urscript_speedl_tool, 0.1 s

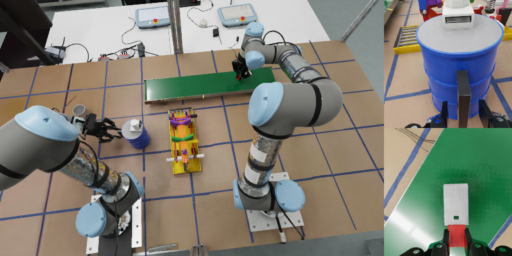R 255 897 736, 0 100 -1, 66 -1 -75, 19. L -401 927 401, 85 53 -1, -1 1 -100, 39. Camera 1019, -2 91 42, 100 2 0

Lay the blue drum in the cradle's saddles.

speedl(in_tool([0.000, 0.000, 0.000, 0.00, 0.00, 0.00]), a=5) # right
rq_move(254) # right
speedl(in_tool([-0.001, 0.001, 0.011, 0.00, 0.00, 0.00]), a=5) # left
rq_move(139) # left
